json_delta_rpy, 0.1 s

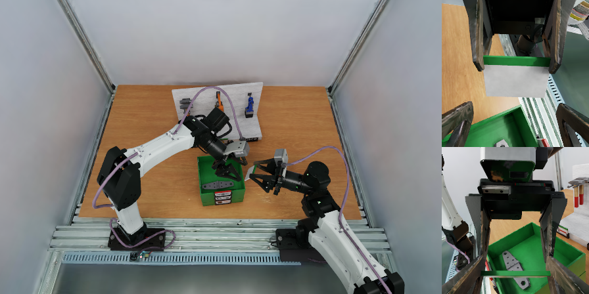R 173 -109 238, 33 94 -5, 90 -32 -30, 55. L 183 -65 217, -43 -73 -52, -90 31 31, 75. Camera -156 5 951, 50 0 -86, 0 -100 1

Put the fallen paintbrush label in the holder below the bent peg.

{"right": {"position": {"x": 17.8, "y": -15.0, "z": -8.7}, "rotation": {"roll": -1.9, "pitch": 0.4, "yaw": -3.9}, "grip": 0.16}, "left": {"position": {"x": 3.0, "y": 20.5, "z": -2.4}, "rotation": {"roll": -0.3, "pitch": -0.9, "yaw": 4.8}}}
